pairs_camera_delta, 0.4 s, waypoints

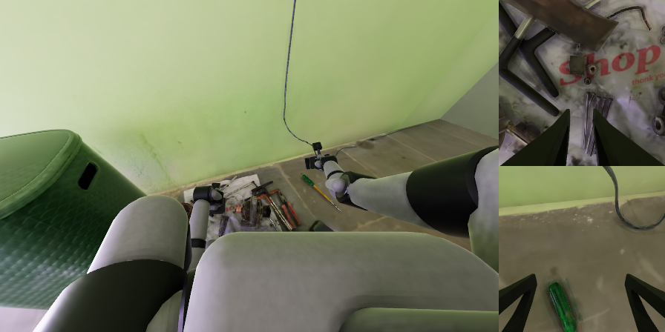R 402 -27 864, 13 -4 99, 98 -17 -14, 89. L -162 224 715, 0 50 87, 100 -3 2, 22. Base. Camera 750, 0 -70 -71

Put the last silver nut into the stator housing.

R: position x=+0 y=+0 z=+0 rotation rx=+0.1 ry=+0.0 rz=+0.0 | L: position x=+8 y=+10 z=+19 rotation rx=-1.3 ry=-1.3 rz=-0.3 grip=+1
